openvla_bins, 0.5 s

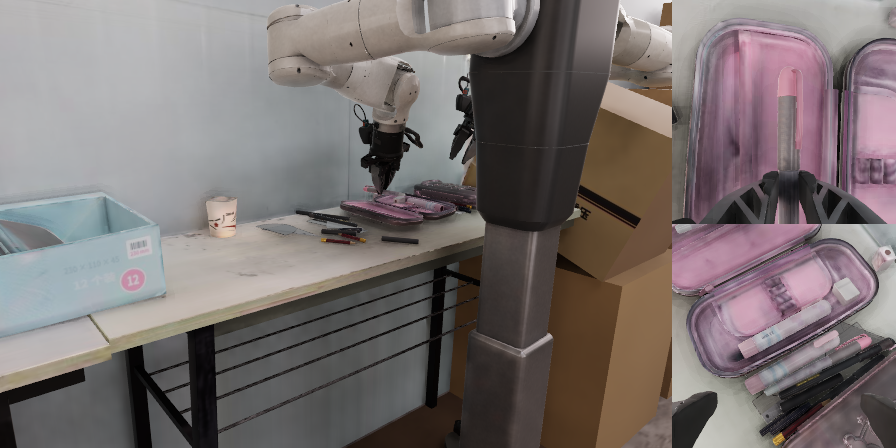R 318 -169 1302, -47 87 17, -14 -26 96, 82. L 113 -84 1237, -3 83 56, 73 -36 58, 10. Camera 315, 1 -97 -26

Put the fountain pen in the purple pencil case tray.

128 128 128 128 128 128 255 171 122 154 141 138 118 10
